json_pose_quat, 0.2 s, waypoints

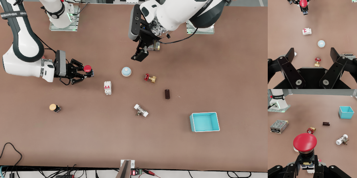R 517 -218 232, -15 81 -57, 99 17 -2, 31. L 485 23 421, -2 -47 -88, -100 7 -1, 88. Camera 868 28 1041, -31 0 -95, -2 100 1
{"right": {"position": [0.517, -0.218, 0.232], "rotation": [0.360, -0.573, -0.675, -0.293], "gripper": 0.031}, "left": {"position": [0.485, 0.023, 0.421], "rotation": [0.175, 0.661, -0.709, 0.171], "gripper": 0.088}}

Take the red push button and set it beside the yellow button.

{"right": {"position": [0.540, -0.294, 0.246], "rotation": [0.354, -0.577, -0.671, -0.303], "gripper": 0.000}, "left": {"position": [0.482, 0.021, 0.418], "rotation": [0.176, 0.660, -0.712, 0.164]}}
